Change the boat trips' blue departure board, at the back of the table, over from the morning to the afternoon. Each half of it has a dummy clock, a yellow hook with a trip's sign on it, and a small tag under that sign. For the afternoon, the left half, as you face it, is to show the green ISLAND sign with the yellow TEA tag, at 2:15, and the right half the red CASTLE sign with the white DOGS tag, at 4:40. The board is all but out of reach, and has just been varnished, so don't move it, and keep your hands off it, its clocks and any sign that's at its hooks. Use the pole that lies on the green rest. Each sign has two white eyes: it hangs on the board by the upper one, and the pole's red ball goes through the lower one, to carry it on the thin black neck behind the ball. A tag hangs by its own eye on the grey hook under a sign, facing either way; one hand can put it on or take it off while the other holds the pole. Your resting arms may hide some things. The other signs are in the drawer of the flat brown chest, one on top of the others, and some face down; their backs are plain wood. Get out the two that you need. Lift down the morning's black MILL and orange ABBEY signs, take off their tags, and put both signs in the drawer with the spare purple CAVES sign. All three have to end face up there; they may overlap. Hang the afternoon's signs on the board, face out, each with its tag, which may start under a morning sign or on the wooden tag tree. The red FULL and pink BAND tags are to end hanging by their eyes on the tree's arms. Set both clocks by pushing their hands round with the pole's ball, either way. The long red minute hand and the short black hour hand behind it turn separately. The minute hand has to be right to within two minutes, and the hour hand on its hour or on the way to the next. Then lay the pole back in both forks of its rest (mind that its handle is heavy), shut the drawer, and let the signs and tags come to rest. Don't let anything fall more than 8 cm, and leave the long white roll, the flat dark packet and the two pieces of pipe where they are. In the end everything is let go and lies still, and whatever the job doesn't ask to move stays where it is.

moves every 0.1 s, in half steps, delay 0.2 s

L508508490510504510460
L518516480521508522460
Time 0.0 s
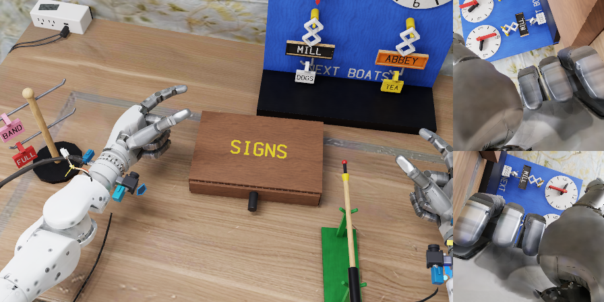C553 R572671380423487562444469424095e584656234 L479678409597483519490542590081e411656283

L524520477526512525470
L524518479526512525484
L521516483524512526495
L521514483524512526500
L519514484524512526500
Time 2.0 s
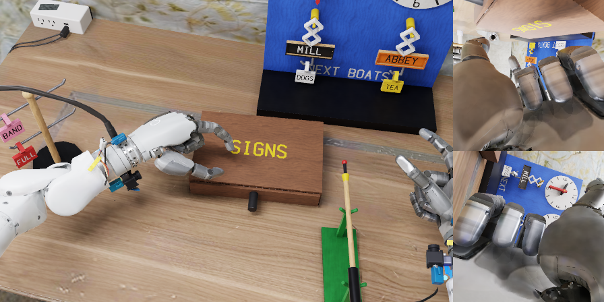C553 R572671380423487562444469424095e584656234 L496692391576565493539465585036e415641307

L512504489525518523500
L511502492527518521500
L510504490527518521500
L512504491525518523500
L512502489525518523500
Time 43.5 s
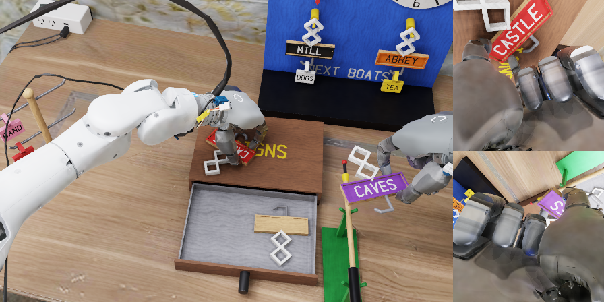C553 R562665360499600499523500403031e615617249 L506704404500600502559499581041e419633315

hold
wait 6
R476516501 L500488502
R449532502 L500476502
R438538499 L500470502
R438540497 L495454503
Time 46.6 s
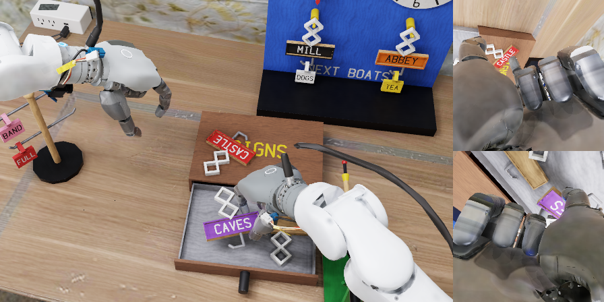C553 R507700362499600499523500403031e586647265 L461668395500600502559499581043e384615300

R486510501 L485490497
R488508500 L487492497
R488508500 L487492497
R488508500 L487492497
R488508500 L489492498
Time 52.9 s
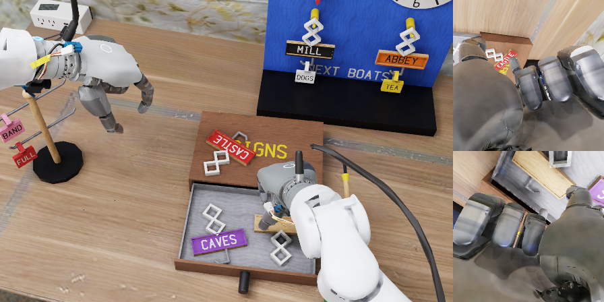C553 R516707371500600501493501400042e579651264 L456666394500600502559499581043e381612298

R498516498
R497514496
R498514498
R498516498
R498516498
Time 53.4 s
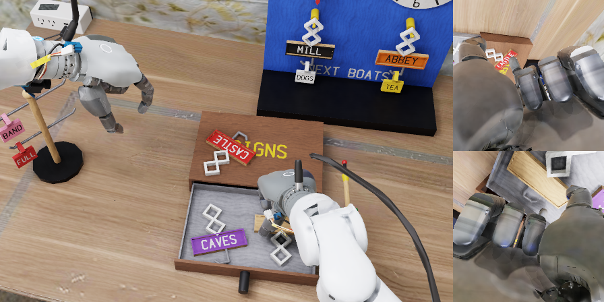C553 R516711371500600501493501400042e579652263 L456666394500600502559499581043e381612298

R498516498
R497510496
R497504496
hold
hold
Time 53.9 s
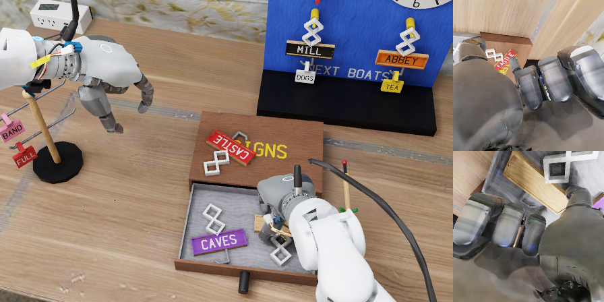C553 R516713371500600501493501400042e578652263 L456666394500600502559499581043e381612298

hold
R498502498498500500481
R498504498498500500481
R500504500500500498494
hold
hold
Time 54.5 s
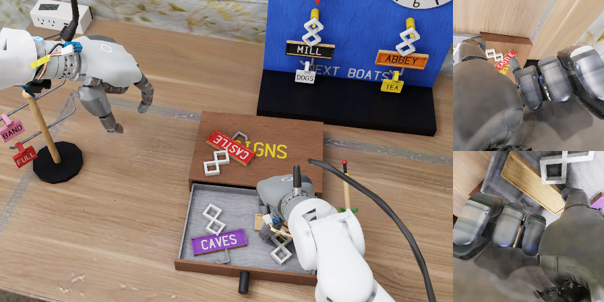C553 R516714371500600501493501400031e578652263 L456666394500600502559499581043e381612298

hold
R500502500498500500507
R500502498
R502502498
hold
hold
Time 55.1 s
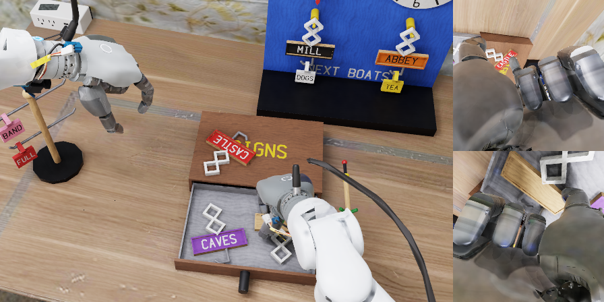C553 R516714371500600500493500400031e578652264 L456666394500600502559499581043e381612298

hold
R500490498500500500490
R500476498
R501444504
R503416514
R505414546508490500490
R508428568508480500490
R519450582508484498490
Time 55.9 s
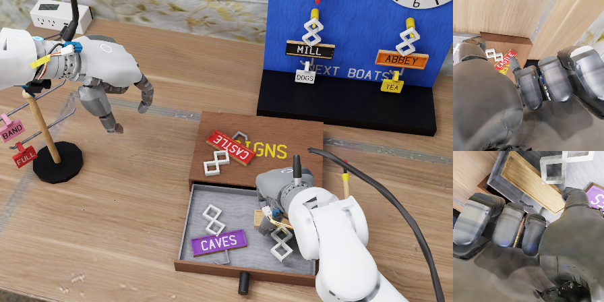C553 R515702372500600498500498400031e580649268 L456666394500600502559499581043e381612298

R523464589506492499490
R516476578504494499490
R514476579506494499490
R514476579506494499490
R513478573
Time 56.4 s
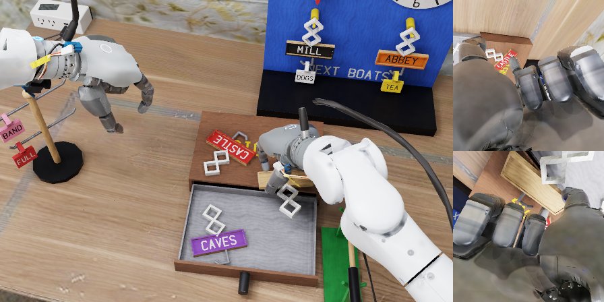C553 R518697388500600500508500400030e580642278 L456666394500600502559499581043e381612298

R508482549
R506484540502498500490
R504486538
R507482542504498501490
R505484534
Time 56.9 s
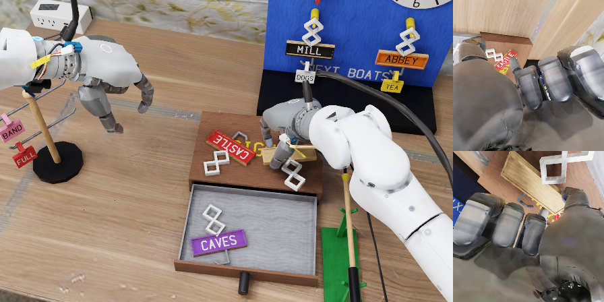C553 R520696399501600500511500401030e576636286 L456666394500600502559499581043e381612298

R504488528504498499490
R501488526
R501488524
R503488522
R503488522502498500490
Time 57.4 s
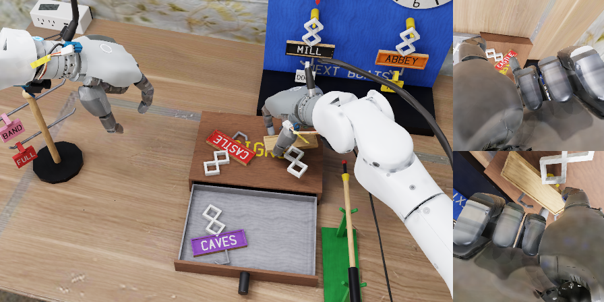C553 R521695405501600501513501401030e574632291 L456666394500600502559499581043e381612298

R500488520
R501486516
R500488510
R499490506
R499490506
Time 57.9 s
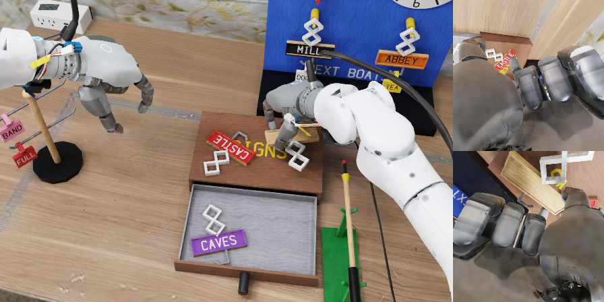C553 R522694407501600501514501401030e572630293 L456666394500600502559499581043e381612298

R499492506
R499492506
R499494506
R501494504
R498496502
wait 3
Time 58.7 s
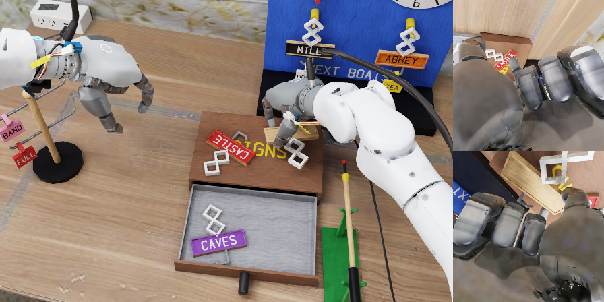C553 R521693407501600502514502401030e572630293 L456666394500600502559499581043e381612298

R500516500
R502530500
R501538496
R499536494
R499524494
R499518494
R499518496
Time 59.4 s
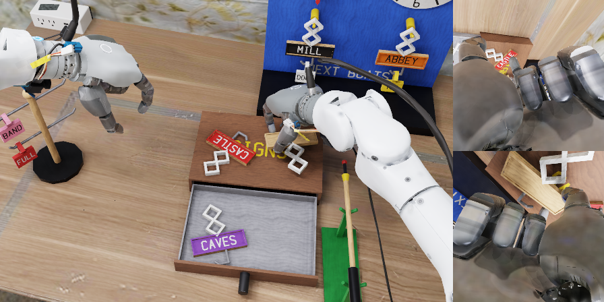C553 R522699408501600502513502401030e570631293 L456666394500600502559499581043e381612298

R497522496
R497522496
R499522494
R499516494
R499512494
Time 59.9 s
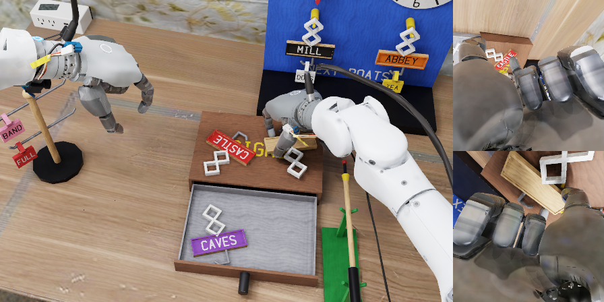C553 R522702408501600503513502401030e570631293 L456666394500600502559499581043e381612298

R497506496
R497506496
R497506496
R499504496
R500504498
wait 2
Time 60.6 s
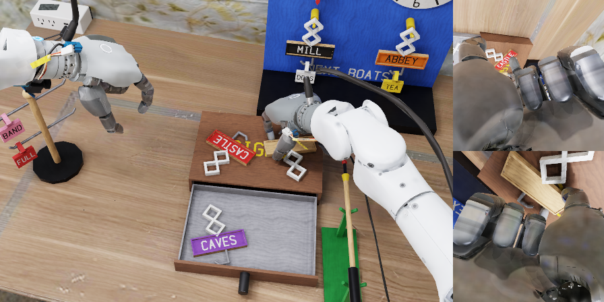C553 R522704407501600502514502401030e569632293 L456666394500600502559499581043e381612298

hold
hold
R498500500498500500517
R500500500498500500517
R500498500500500500510
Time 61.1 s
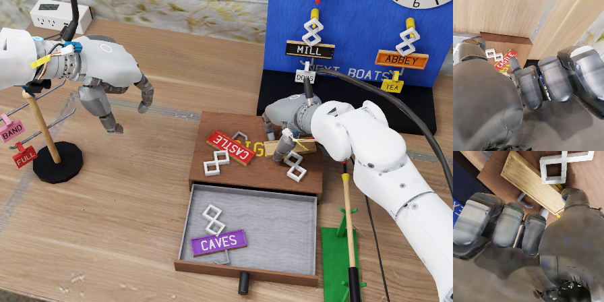C553 R522704407501600502514502401033e569632293 L456666394500600502559499581043e381612298

hold
hold
R504504499
R504502499
hold
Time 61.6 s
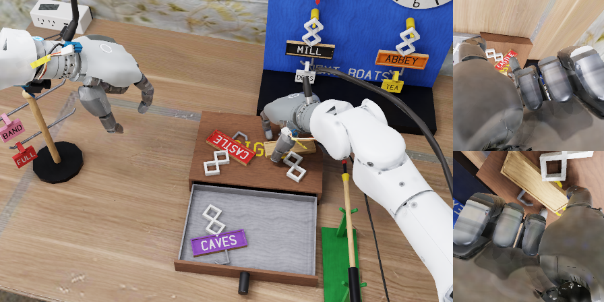C553 R521704408501600502514502401042e569632293 L456666394500600502559499581043e381612298

hold
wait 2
R500484500500500500492 L506502501507504503510
R500468500500500500492 L513502501512508508510
R508446498501500504500 L516502499512508508505
R517430494503498505500 L516502501513506505500
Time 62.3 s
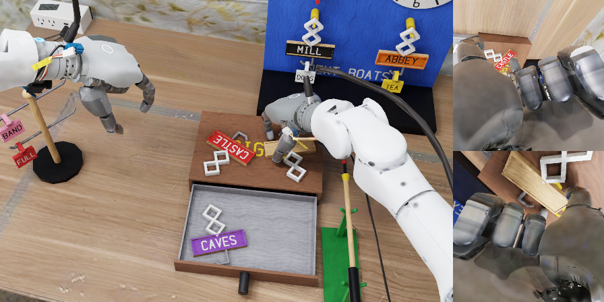C553 R522700407501600501514501401037e572631292 L457666394496600507561496579052e381613297

R520436496 L514504499511504504500
R532452485504498507500 L510504498509504504500
R544460475505498513500 L508502500509506506500e505516497
R563464470505500513500 L511502502509506506500e506520499
R539478480504500507500 L514500499504504501500
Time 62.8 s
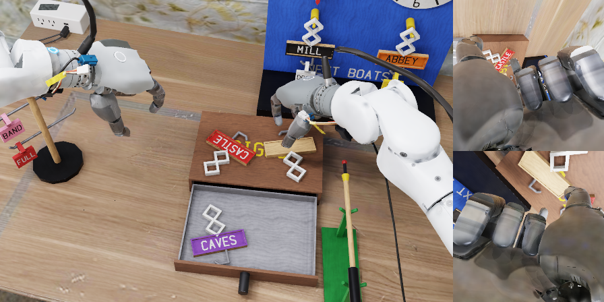C553 R530687403493600504515505401037e582631287 L459667395492598517565492576052e381614297

R534476479504498509500 L512502498507504503500
R539468469505496515500 L513500501511504504500
R555468472505498515500 L514502499509504504500
R551476463503496522500 L512504500511506506500
R547480451502494528500 L515504501514508507500
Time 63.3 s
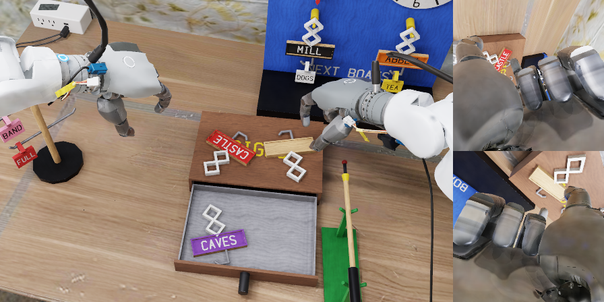C553 R539680397483598507517510402037e592632278 L461667395489597524568489573052e381616296

R538494468499498516500 L512504498507506505500
R532502467496498519500 L512504498509504504500e505516497
R523498452494494532500 L516504501514506507500e505520495
R538506447489500533500 L524504497514508507500
R534508450484502532500 L522502499514508507500
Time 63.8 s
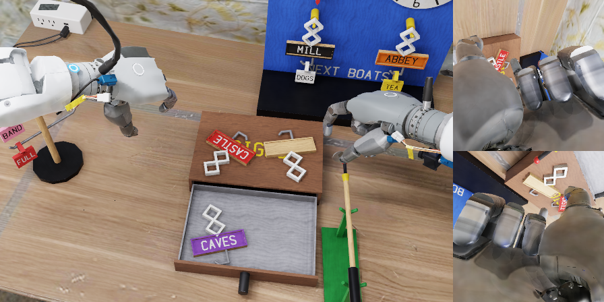C553 R547677384458591503519512403037e599632269 L464668396484592536573486567052e381618295

R529506453479504529500 L520504500516508507500
R527506455477506527500 L520508498514508507500
R526504458475508528500 L520510496514508507500
R524506460475508526500 L522506497514510507500
R523506464474512524500 L522508497514510507500
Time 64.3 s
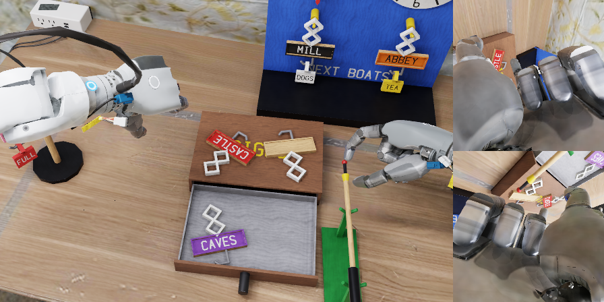C553 R553678373437577490514499401037e602633263 L467669397480585549577483561052e382620294

R521504465474512524500 L522506497514508507500
R517504466472514522500 L522506497514508507500
R516502470472516522500 L522506497514508507500
R514502469473516520500 L522508497514508507500
R514504470472516520500 L522508496516508507500
